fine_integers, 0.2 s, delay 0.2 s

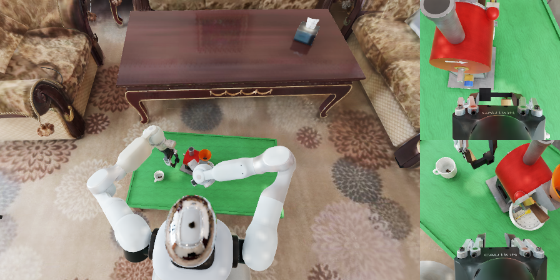R 387 45 372, 24 14 -96, 67 -74 5, 39. L 513 197 317, -9 -29 -95, -96 27 1, 61. Camera -85 -34 1651, 51 2 -86, 8 -100 2
38681,4538,37185,-28549,-11078,-4247,3859,51336,19716,31746,17423,-22855,2610,6109

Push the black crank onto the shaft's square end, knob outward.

38679,4537,37180,-28542,-11070,-4238,3970,54908,19827,32897,17130,-23184,2435,2026
